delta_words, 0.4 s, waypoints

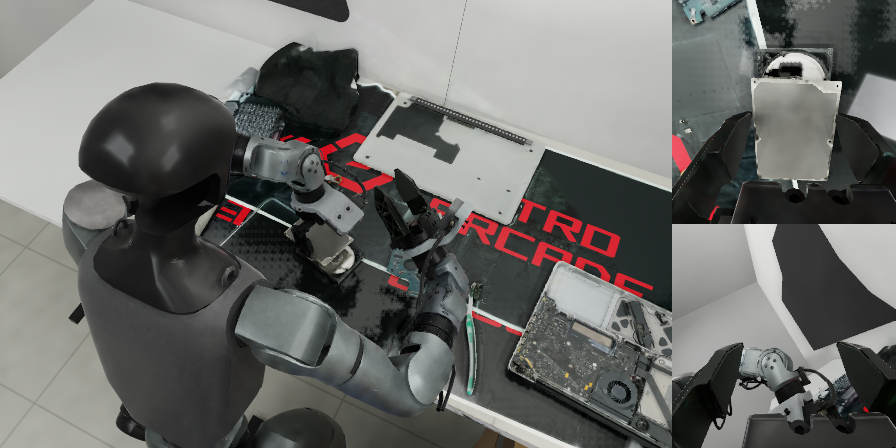R 79 659 525, -50 -58 65, 40 51 76, 81. L -15 825 539, 21 96 -19, -67 0 -74, 71. Camera 864, 0 82 57, 100 0 0

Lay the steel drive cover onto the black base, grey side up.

R away 1 tipaway 0 open 1 L right 14 down 8 near 12 tipnear 1 ccw 1 close 11
